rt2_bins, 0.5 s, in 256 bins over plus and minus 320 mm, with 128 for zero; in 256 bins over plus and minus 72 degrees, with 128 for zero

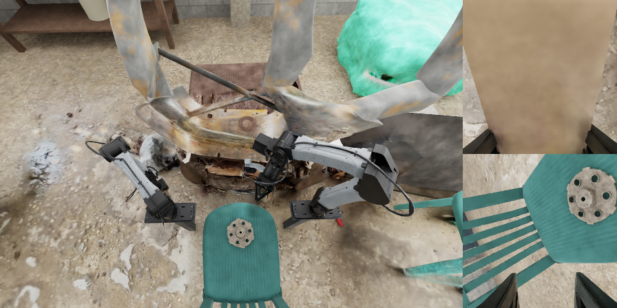R 28 -55 656, -62 41 -67, 54 -39 -74, 41. L 177 466 223, -4 -4 -100, 59 -80 1, 56. Camera -166 47 1362, 46 0 -89, -2 -100 -1

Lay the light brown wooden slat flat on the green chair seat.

0 128 128 128 128 128 128 151 128 118 185 128 128 146 216
